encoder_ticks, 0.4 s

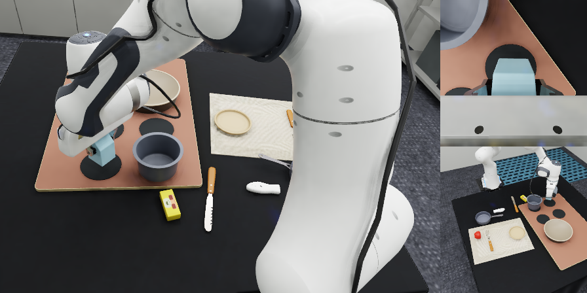R joints 29 25 10 -124 -8 148 41, 432 361 105, -1 0 -100, -76 65 1, 47. Camera -202 251 727, 69 -21 -69, -15 -98 15
2379,2327,2166,636,1960,3729,2510,47

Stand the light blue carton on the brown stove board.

2390,2391,2152,655,1941,3776,2521,1
